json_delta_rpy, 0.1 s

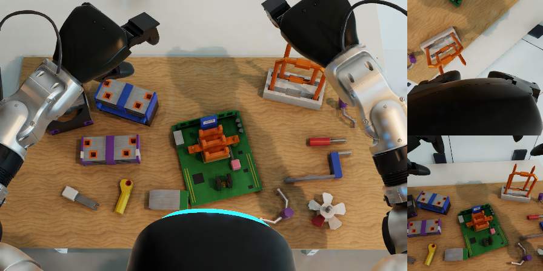R 423 -85 240, 41 19 -89, 47 79 39, 36, tips -31 62 136, -30 104 127, -56 40 57. L 379 129 224, 41 -39 -82, 56 -60 57, 41, tips 4 59 133, 6 108 136, 43 42 57. Camera 0 0 859, 38 4 -92, 9 -100 -1

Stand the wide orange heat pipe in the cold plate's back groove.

{"right": {"position": {"x": -0.2, "y": 2.9, "z": -10.2}, "rotation": {"roll": -3.4, "pitch": -1.0, "yaw": -1.4}, "grip": 0.52, "thumb": {"thumb_x": -0.1, "thumb_y": -0.9, "thumb_z": 0.1}}, "left": {"grip": 0.49}}
